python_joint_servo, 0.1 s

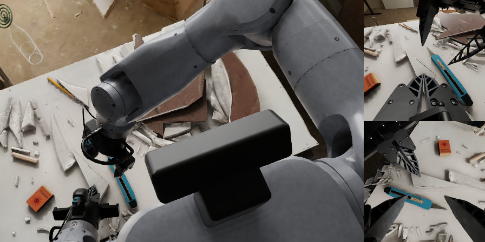R joints -6 -90 -39 -82 60 20 24, 273 153 57, -17 39 -90, 91 42 1, 78. L joints 77 -14 2 -123 -54 -15 43, 224 198 34, 69 -21 -70, -29 -96 0, 0. Camera 6 55 905, 33 -13 -93, -36 -93 0
right.servo_j([-0.101, -1.571, -0.678, -1.435, 1.040, 0.341, 0.425])
right.gripper.move(0.078)
left.servo_j([1.352, -0.245, 0.040, -2.140, -0.950, -0.262, 0.754])
left.gripper.move(0.000)

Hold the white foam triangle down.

right.servo_j([-0.138, -1.651, -0.696, -1.322, 1.015, 0.316, 0.483])
